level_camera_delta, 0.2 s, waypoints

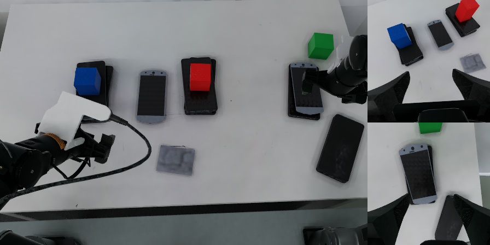R 340 658 359, 5 98 17, 97 -1 -25, 92. L -190 610 238, 20 83 53, 94 0 -35, 93. Camera 728, 1 92 40, 100 -1 0

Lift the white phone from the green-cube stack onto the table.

R489493515501496501501 L499500500501500500501
